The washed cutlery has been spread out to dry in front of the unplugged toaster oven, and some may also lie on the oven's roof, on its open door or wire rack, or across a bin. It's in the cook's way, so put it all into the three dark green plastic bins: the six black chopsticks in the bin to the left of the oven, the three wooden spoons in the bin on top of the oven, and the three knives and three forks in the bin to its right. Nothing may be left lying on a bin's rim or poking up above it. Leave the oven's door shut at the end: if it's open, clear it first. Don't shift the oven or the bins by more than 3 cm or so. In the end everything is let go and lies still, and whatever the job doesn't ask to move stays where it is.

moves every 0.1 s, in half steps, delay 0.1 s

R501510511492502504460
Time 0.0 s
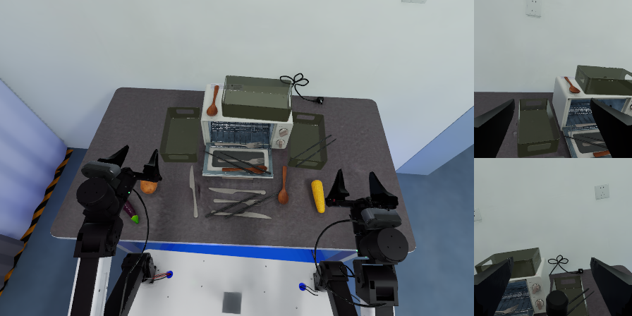C559 R583640323501485599598521502088 L438648343522507597597487479088

R504520521485504506460
R507536536474508513460
R509544543467512515466
R509550549463512517479
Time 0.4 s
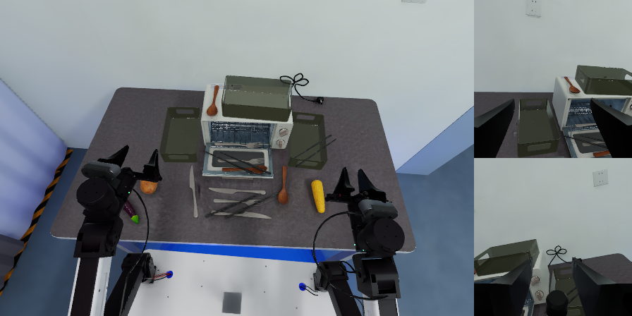C559 R583645328504500600597526496031 L438648343522507597597487479088

R512552549462514518491
R510550547464512519500
R509550546464512519500
R508548548465512518500
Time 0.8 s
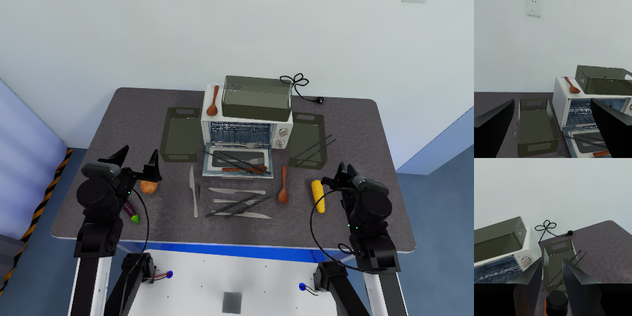C559 R584655337510525596593533482023 L438648343522507597597487479088

R508548548465512518500
R509548546465514518500
R507548545465514518500
R506548546465512518500
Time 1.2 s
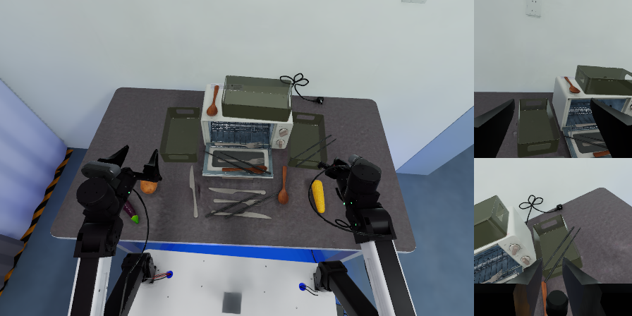C559 R585665346513548587587537467023 L438648343522507597597487479088

R508548548465512518500
R506548546465512518500
R505550545465512518500
R505550545464512519500
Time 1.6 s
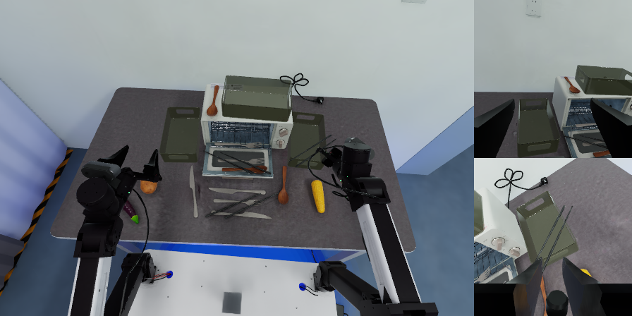C559 R587673354513566574581536454023 L438648343522507597597487479088

R505550545464510519500
R503550544463510517500
R503552544463510517500
R503554544463512517500
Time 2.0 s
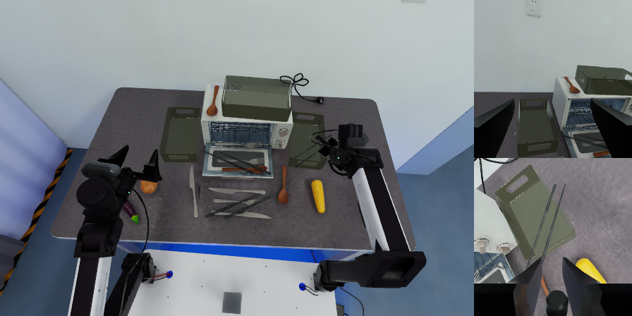C559 R587684364508584553573531439023 L438648343522507597597487479088

R504554542462512518500
R504556542460512517500
R504560539460512517500
R503558534465510515500
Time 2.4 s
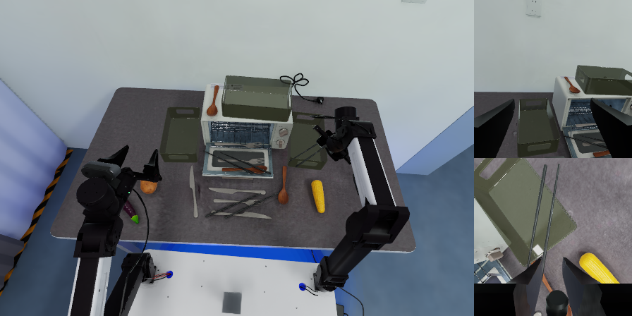C559 R588692372502594535566525429023 L438648343522507597597487479088

R501550527469510513500
R501540521474508510500
R500528510482506506500
R502526504486504504500
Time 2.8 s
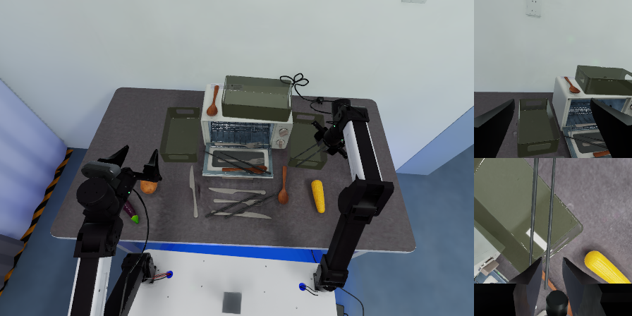C559 R588699378496598518561517423023 L438648343522507597597487479088

R502526507489504504500
R501528508487504503500
R501528506487502503500
R500524503490502502500
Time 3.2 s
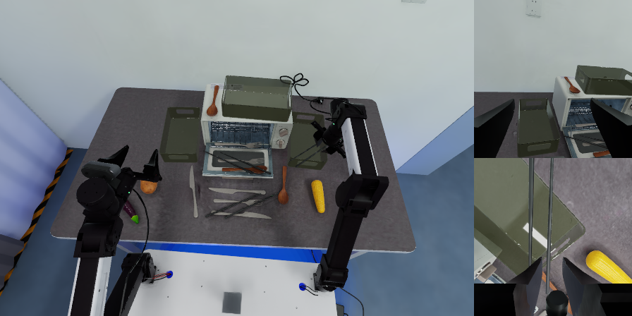C559 R589703380494599512559514421023 L438648343522507597597487479088

R502522504490502502500
R502522507490502502500
R502524504490502502500
R500518500493502502500
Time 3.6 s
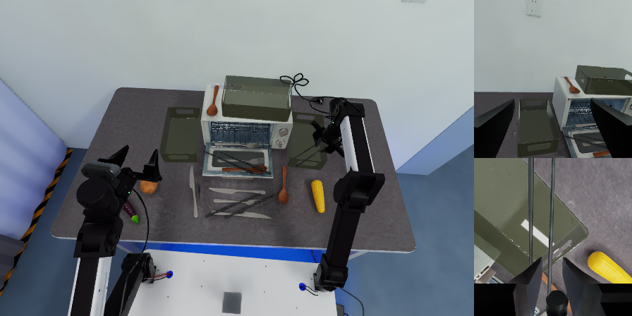C559 R589706381492599509559512420023 L438648343522507597597487479088

R501512498
R501510498
R501510498
R501508498
R500508500
R501508498
R501508498
R500508500
R500508500
R501508498
R501508498
R500508500
R499526504
R500540510
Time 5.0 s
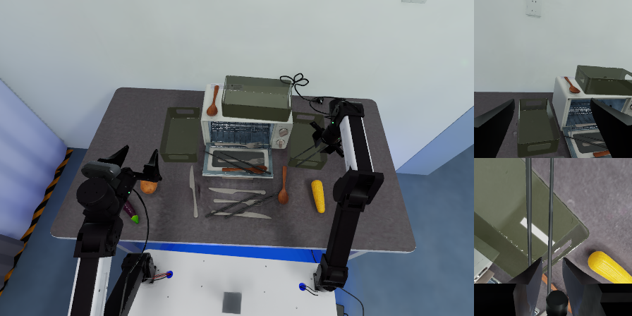C559 R589706381491599508558512420023 L438648343522507597597487479088

R500536510
R498532509
R497534503
R497536503
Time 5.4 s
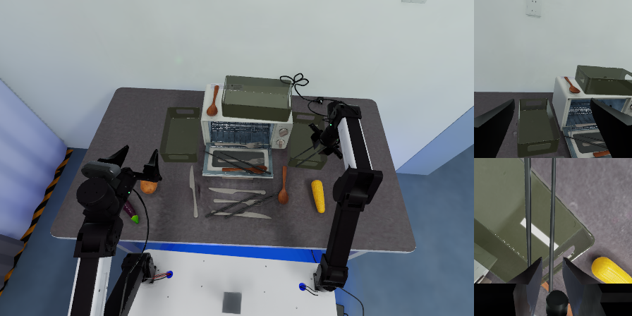C559 R589711382491599508558512419023 L438648343522507597597487479088

R497528503
R497524503
R497524503
R497522503
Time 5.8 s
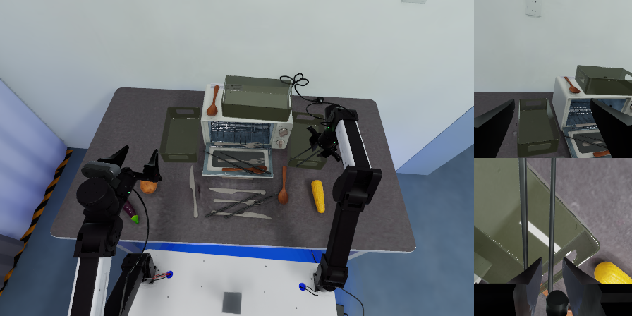C559 R588715382491599508558511419023 L438648343522507597597487479088

R497522503
R497518500
R500512500
R500508500
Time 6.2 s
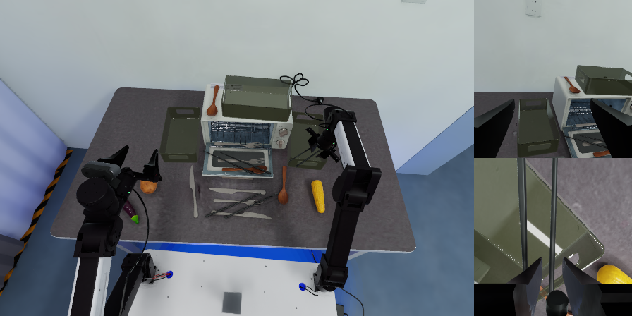C559 R588717383491599508558512419023 L438648343522507597597487479088

R500508500
R500508500
R500508500
R500508497
R500508497
R500508500
R500508500
R500506500
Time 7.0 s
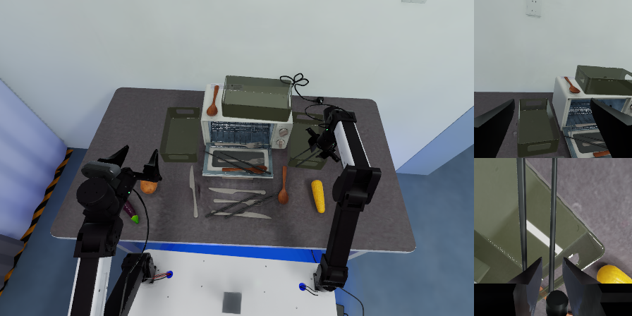C559 R588718383491599508558512419023 L438648343522507597597487479088

R500508500
R500508500
R500508500497500497478
R500508500497500497478
R501508498497500497490
R503510497
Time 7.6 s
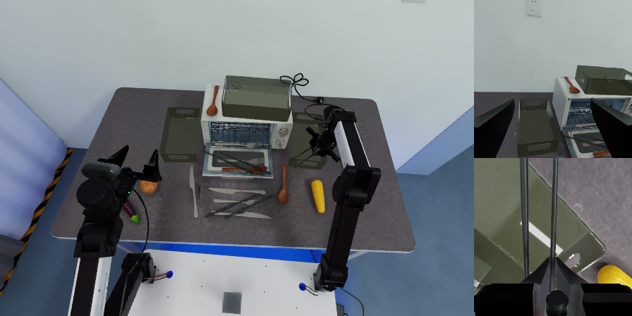C559 R588717383491599508558512420005 L438648343522507597597487479088

R503510497
R503510497
R504494495
R505476494
R506440492
R509418489
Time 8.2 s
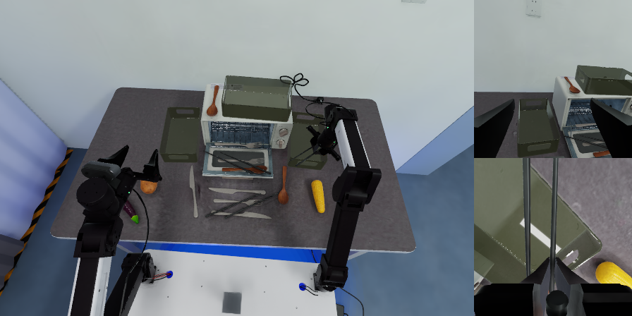C559 R588711383492599509558512420005 L438648343522507597597487479088

R507446485
R505488484493500499496
R502512491493500499496
R503512497
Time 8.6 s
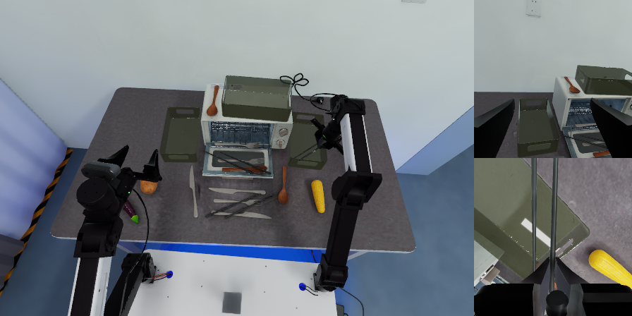C559 R589703382492599509558512419005 L438648343522507597597487479088

R503510497
R503508500
R503506500
R503506500
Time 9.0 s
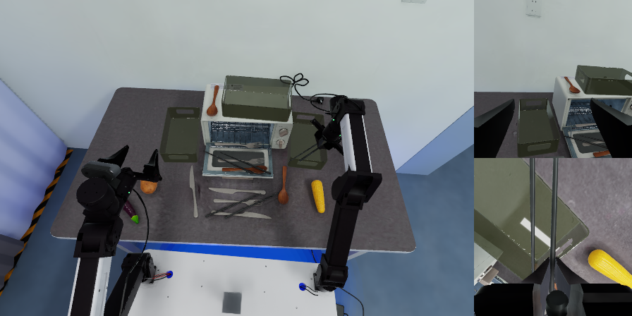C559 R589703382492599508558512419005 L438648343522507597597487479088

R503508500
R503508500
R503508500
R503508500
R503506500
R501504498
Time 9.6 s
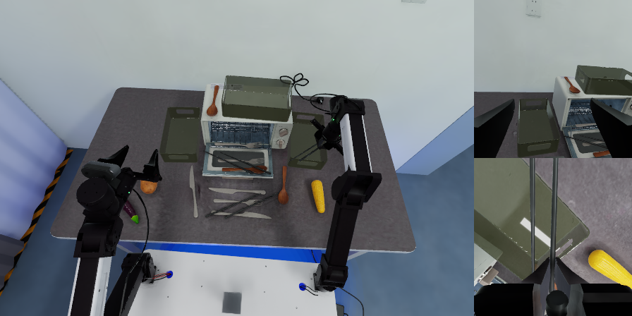C559 R589704382492599508558511419005 L438648343522507597597487479088

hold
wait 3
R493508486
R482514475500502500496
R468512463503506500496
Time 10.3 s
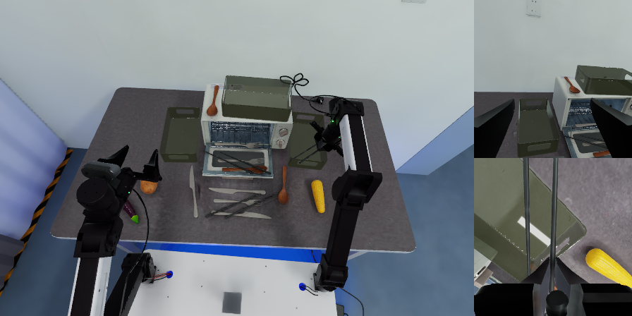C559 R588706378492600505558508419005 L438648343522507597597487479088

R460510457506508499496
R457510452506510499496
R458512450506510499496
R458512450506510499496
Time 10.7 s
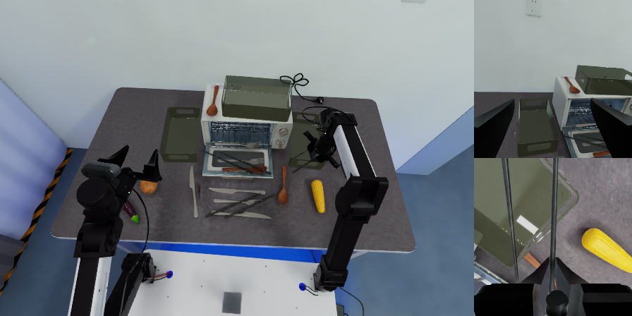C559 R579709367493600506555509417005 L438648343522507597597487479088

R458512450506510499496
R458512450506510499496
R456512449504512498496
R456514449504512498496
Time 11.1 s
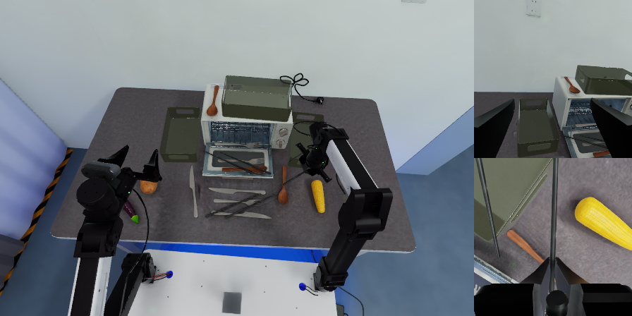C559 R571712356494600507551509415005 L438648343522507597597487479088

R456516449504512498496
R458516450504510501496
R458514450504510501496
R456516449504512501496
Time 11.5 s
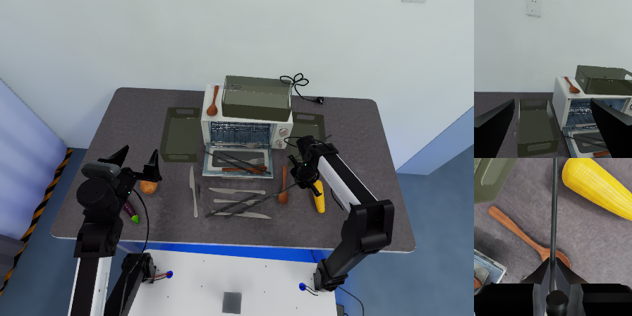C559 R564715346495600508548510413005 L438648343522507597597487479088

R456518449503512500496
R456520449503512500496
R458520450503512500496
R458522450503512500496
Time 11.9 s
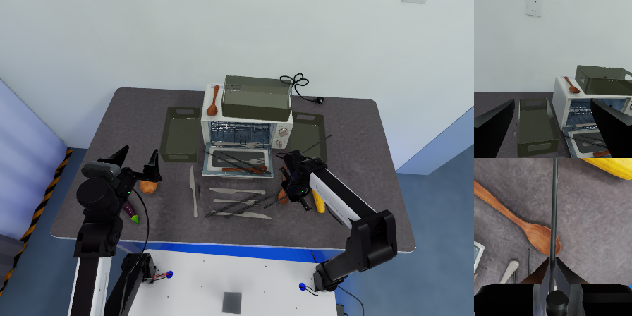C559 R554720334495600509544510411005 L438648343522507597597487479088

R458524450504512501496
R458526450503512503496
R460526451503514503496
R476514473502510501496
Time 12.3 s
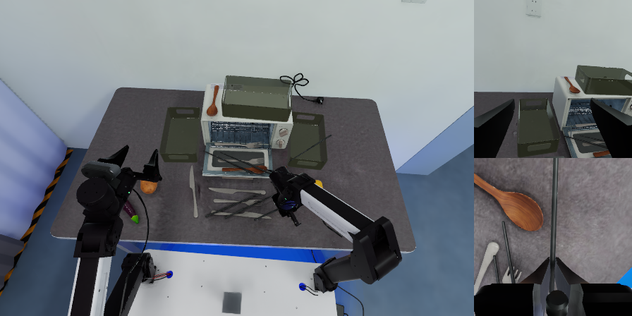C559 R546725324496599509539510409005 L438648343522507597597487479088

R479512475502510501496
R477516474503508500496
R475518467502508501496
R485510483502508501496
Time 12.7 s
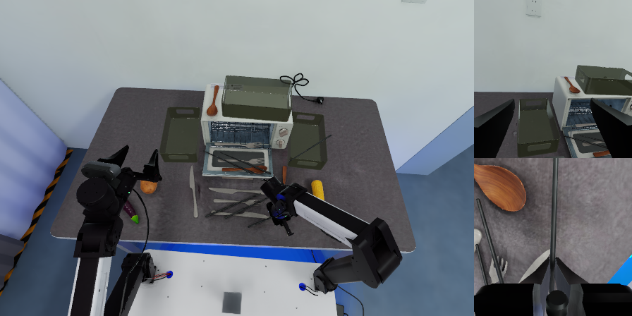C559 R541728318496599509536510407005 L438648343522507597597487479088

R490510490502506501496
R490512490
R490514487503504500496
R493510489
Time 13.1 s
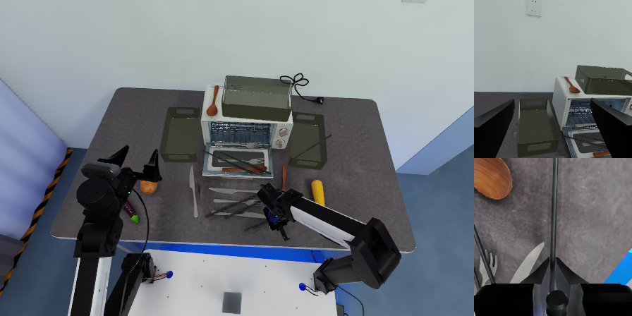C559 R539731316495599510535511407005 L438648343522507597597487479088

R495508491
R494508492500504500496
R494508492
R494508492500504500496
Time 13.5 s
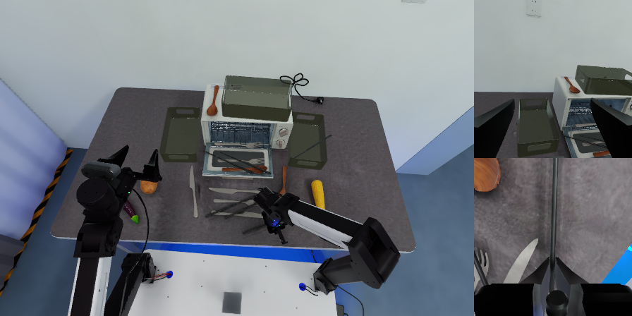C559 R538732314496599511533511406005 L438648343522507597597487479088

R497504495
hold
hold
hold
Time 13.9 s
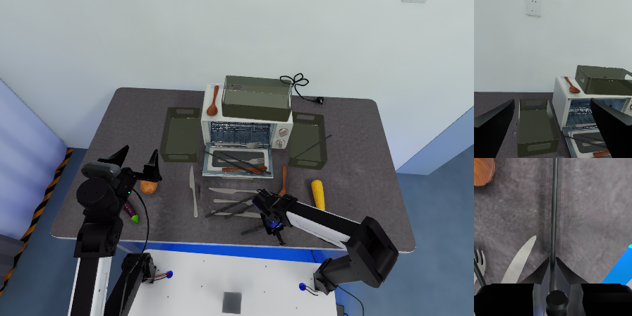C559 R537733313495599511533512406005 L438648343522507597597487479088

R501500498502502501518
R501500498502502501518
R500500500500500500514
hold
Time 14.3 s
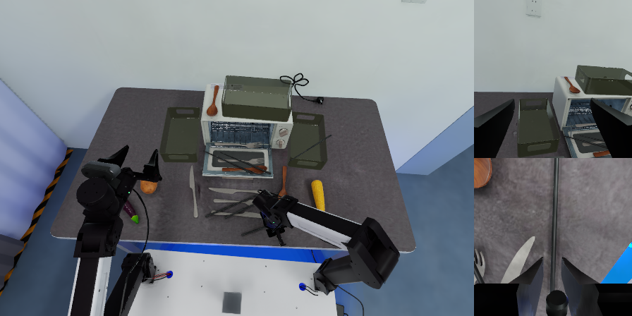C559 R537733313495599511532512406020 L438648343522507597597487479088

hold
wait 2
R507488511
R515478520501498498500
R528470536503494497500
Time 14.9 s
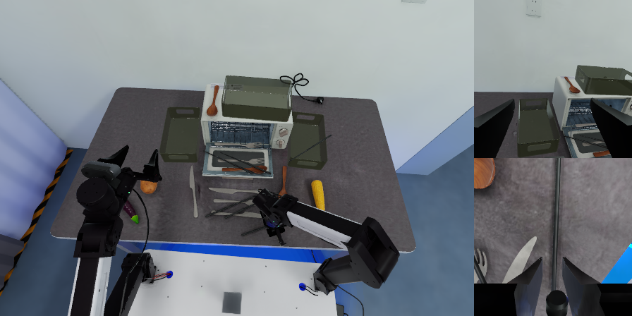C559 R538732314495599511532512406022 L438648343522507597597487479088

R540466546501492496500
R545468552499490494500
R545470552499490494500
R544474551499490494500
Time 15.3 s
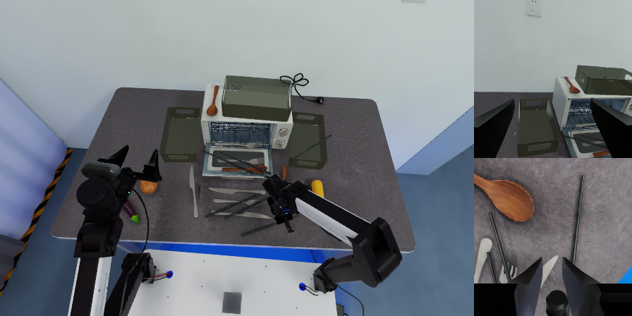C559 R545726324497599513534513407022 L438648343522507597597487479088

R542474553501490496500
R544476554501490496500
R543478555501490496500
R544480557501488496500
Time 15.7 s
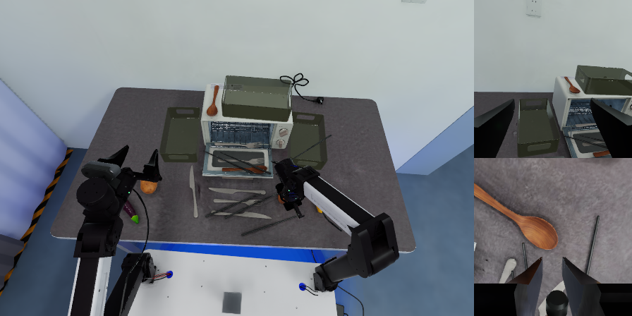C559 R554720336499599513538513408022 L438648343522507597597487479088

R543480558501488496500
R543482558501490496500
R541482557501490496500
R543482558501490496500
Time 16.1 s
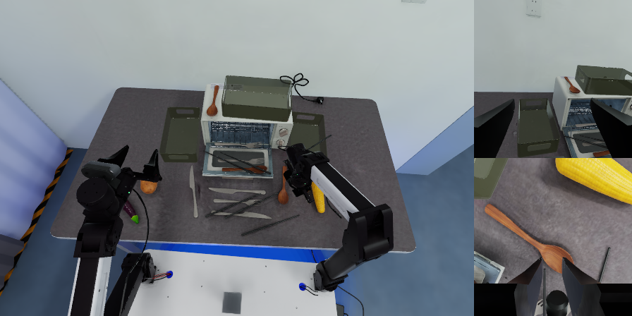C559 R562717346501599514542513410022 L438648343522507597597487479088

R542482560501492496500
R542484560501492496500
R542484560501492496500
R542486560501492496500
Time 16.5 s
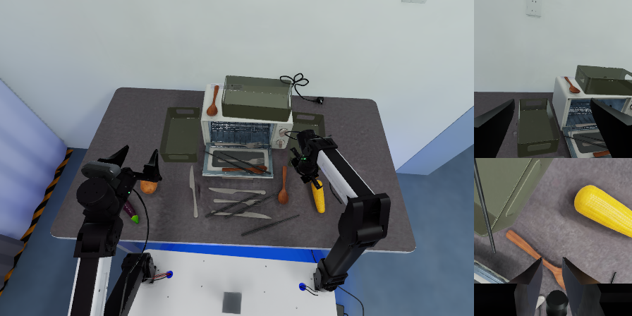C559 R570714358503599515546512412022 L438648343522507597597487479088

R542486560500492497500
R542486560500492497500
R540486561500492497500
R537488562500492497500
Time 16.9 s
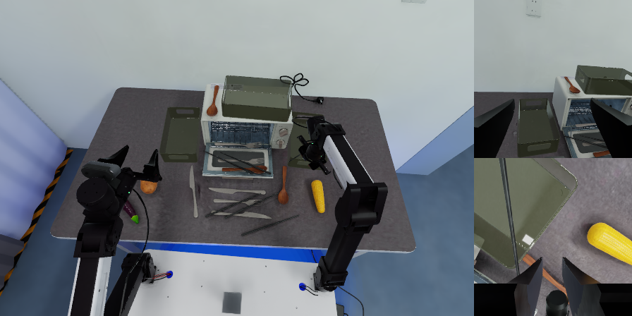C559 R578711370504599516549512414022 L438648343522507597597487479088

R536490560500492497500
R523496535
R519496531
R519494536498496499500
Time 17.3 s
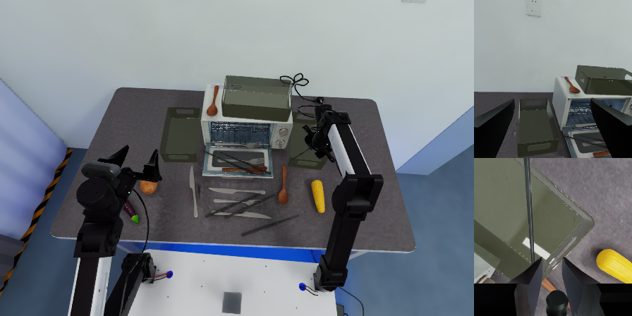C559 R584708380506599516552511415022 L438648343522507597597487479088

R521496541501496498500
R514500521
R513498519
R509498520498496499500
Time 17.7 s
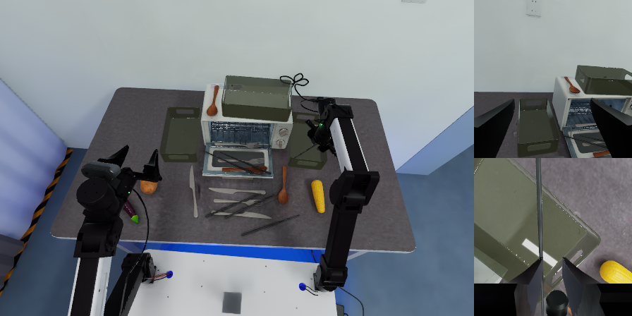C559 R587707386506598517553511416022 L438648343522507597597487479088

R512500520
R511502514
R510502513
R507502514
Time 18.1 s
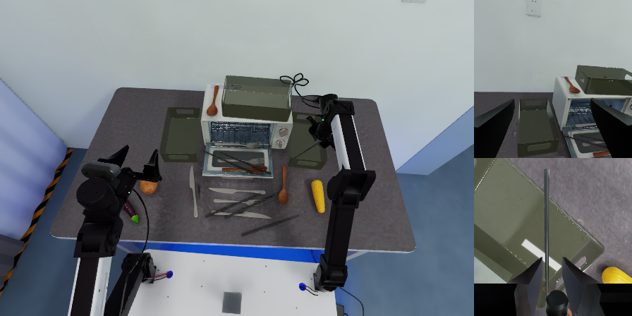C559 R589706390506598517554511417022 L438648343522507597597487479088

R507502514500498500500
R507502514
R505504509
R503506503
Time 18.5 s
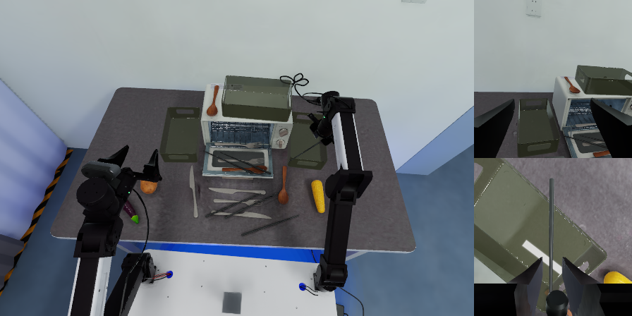C559 R590705392507598517554511417022 L438648343522507597597487479088

R500506500
R500506503
R500506503
R501502506
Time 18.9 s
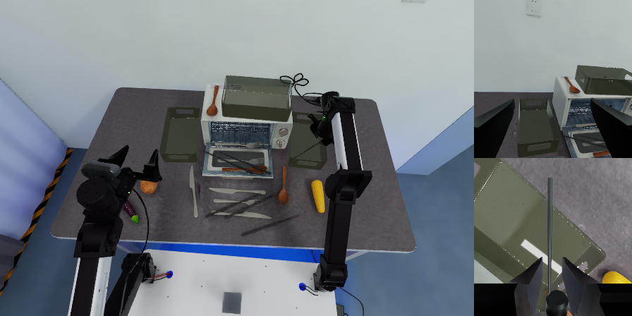C559 R590706391507598516555510417022 L438648343522507597597487479088

R501502506
R500502503
R500506503
R500504503
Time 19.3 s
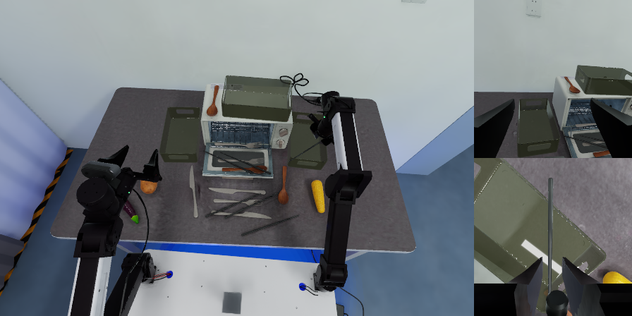C559 R590706392507598516555510417022 L438648343522507597597487479088

R499502504
R500504503
R500504503
R501502506
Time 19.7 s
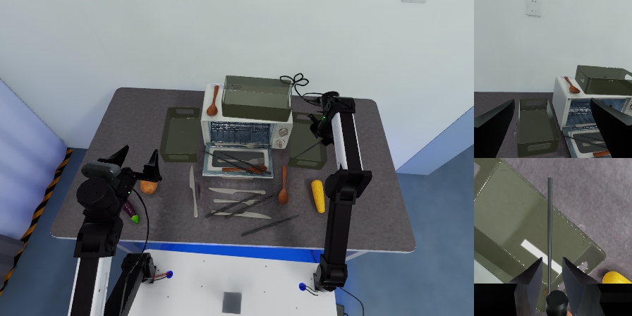C559 R590706391507598516555510417022 L438648343522507597597487479088

R501500506
R499502504
R500506503
R496522507
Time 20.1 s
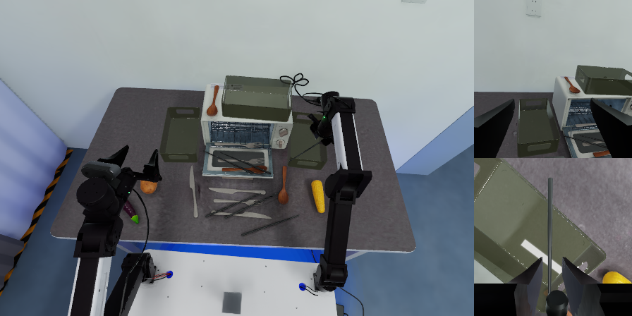C559 R590706391507598516555510417022 L438648343522507597597487479088

R492536509
R493532512
R494524513
R497520510
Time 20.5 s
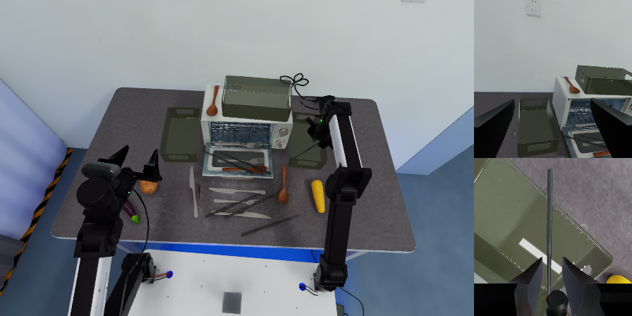C559 R589712392506599515555509417022 L438648343522507597597487479088

R498522509
R498518509
R497516510
R498514509
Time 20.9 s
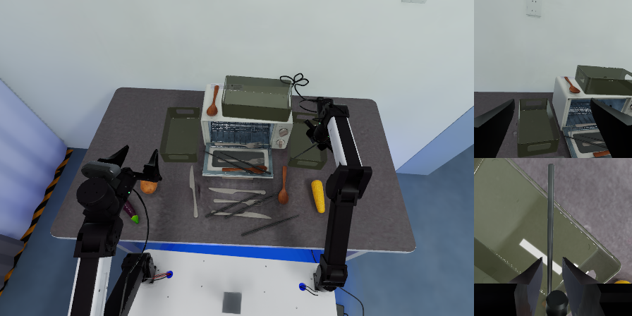C559 R589715392506599515555509417022 L438648343522507597597487479088

R496514507
R496514507
R499508507
R498504506
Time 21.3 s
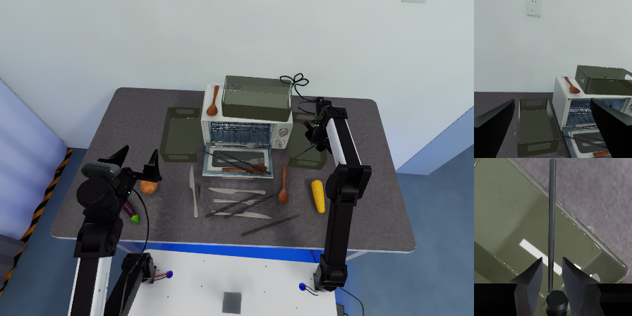C559 R589718392506599516555510417022 L438648343522507597597487479088

R499500504
R499500504
R499500504
R499502504
R499500504
R499500504
R499500504
R499500504
R499500504
R499500504
hold
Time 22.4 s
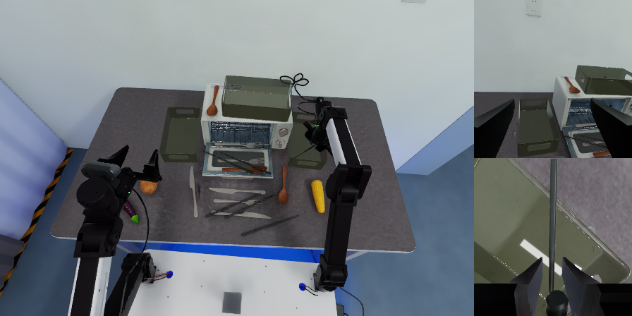C559 R589718393506598516555510417022 L438648343522507597597487479088

hold
R499500502500498500478
R500500503500498500478
R500500503500500500490
